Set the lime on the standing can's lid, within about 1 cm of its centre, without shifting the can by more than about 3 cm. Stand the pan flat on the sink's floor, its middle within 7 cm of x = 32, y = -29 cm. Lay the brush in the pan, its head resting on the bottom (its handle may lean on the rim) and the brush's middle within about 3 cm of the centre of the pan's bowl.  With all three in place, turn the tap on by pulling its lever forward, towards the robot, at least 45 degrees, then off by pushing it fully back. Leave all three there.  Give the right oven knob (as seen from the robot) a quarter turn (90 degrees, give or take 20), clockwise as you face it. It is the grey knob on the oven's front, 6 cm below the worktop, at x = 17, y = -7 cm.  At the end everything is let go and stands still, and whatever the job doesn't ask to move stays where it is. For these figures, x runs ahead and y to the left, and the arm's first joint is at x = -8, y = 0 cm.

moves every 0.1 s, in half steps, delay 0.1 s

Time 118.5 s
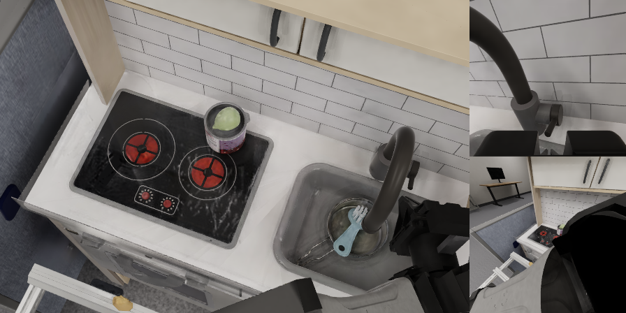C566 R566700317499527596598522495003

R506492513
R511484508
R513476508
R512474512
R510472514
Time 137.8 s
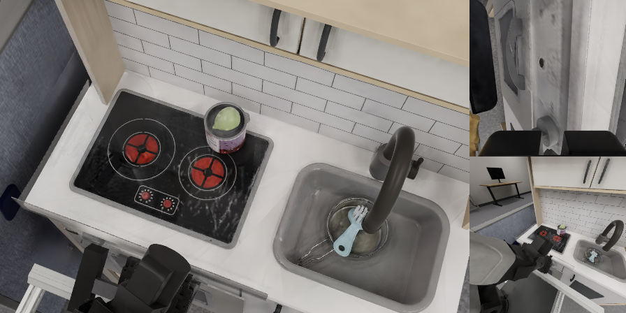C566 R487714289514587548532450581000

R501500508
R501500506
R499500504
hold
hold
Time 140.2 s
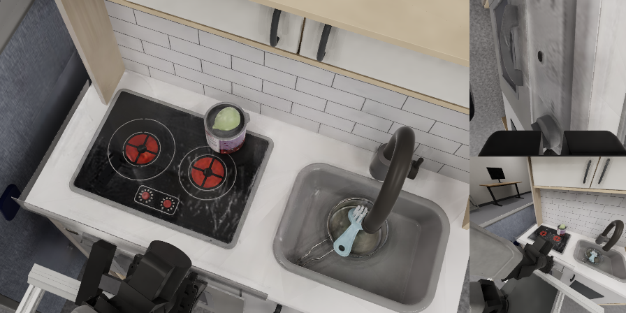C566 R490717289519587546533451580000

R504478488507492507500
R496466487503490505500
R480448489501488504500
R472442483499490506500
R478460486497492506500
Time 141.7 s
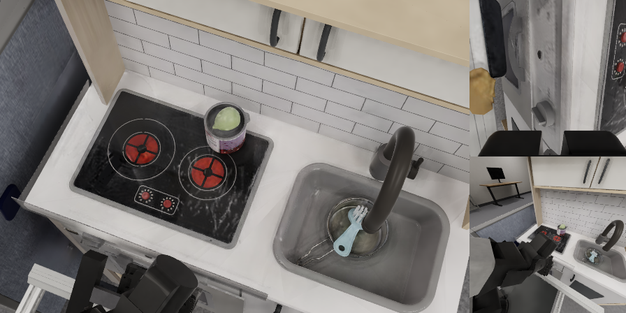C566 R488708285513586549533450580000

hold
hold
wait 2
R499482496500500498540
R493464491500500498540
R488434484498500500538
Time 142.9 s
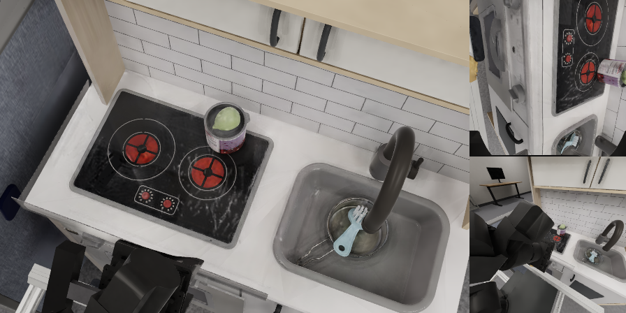C566 R488684285519581555529442576050

R476532472484502514500
R483530479486502510500
R490522486491502507500
R494520489493502505500
R495516491493502503500
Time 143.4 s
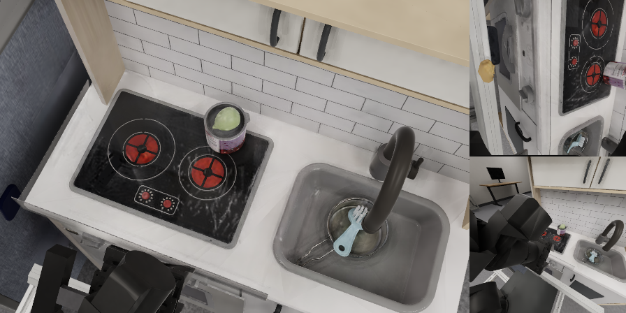C566 R486684282515585551531447579050

R497514493
R497512495
R499508496
R500504498
hold
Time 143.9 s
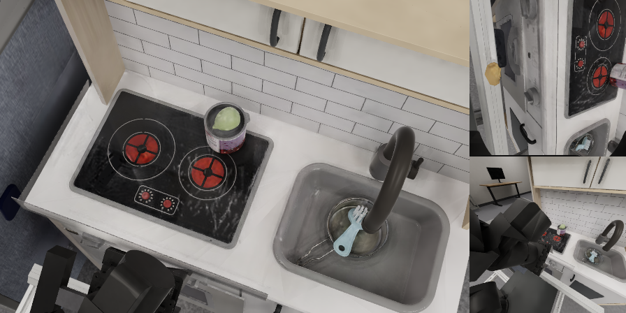C566 R485686281514586549532449580050

hold
hold
hold
hold
hold
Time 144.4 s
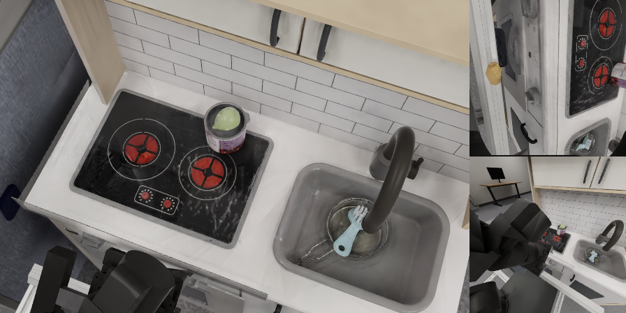C566 R485686281514586549532449580050

hold
hold
hold
hold
hold
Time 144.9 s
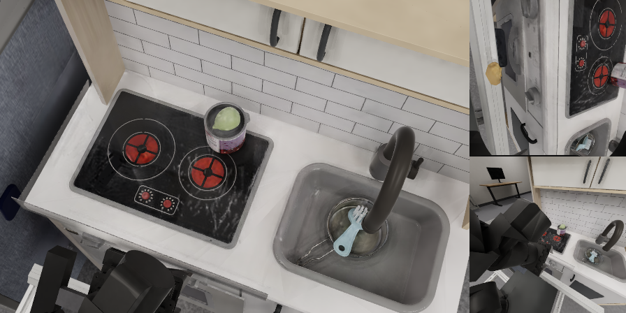C566 R485686281514586549532449580050

hold
hold
hold
hold
hold
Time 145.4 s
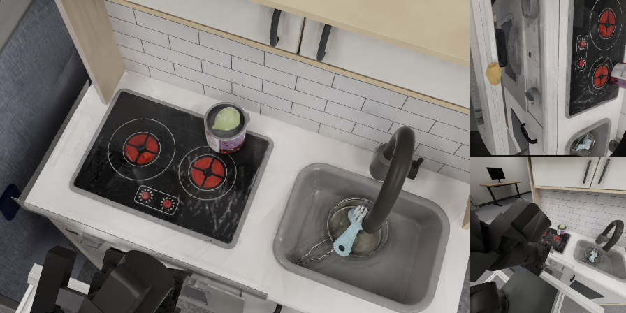C566 R485686281514586549532449580050

done
